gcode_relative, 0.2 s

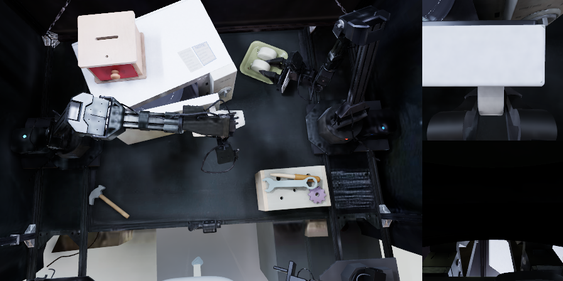R 252 -236 27, 47 84 -27, -87 49 0, 30. L 15 -31 167, 34 8 -94, 18 -98 -2, 17. Camera -239 -10 1010, 21 -1 -98, -6 -100 0

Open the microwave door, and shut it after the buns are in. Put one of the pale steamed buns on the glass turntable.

T1 G91 G1 X0.1 Y1.0 Z14.1 A-0.1 B0.1 C0.0 S19.5
T2 G91 G1 X-41.3 Y2.8 Z0.0 A-0.1 B0.0 C-7.5 S0.0
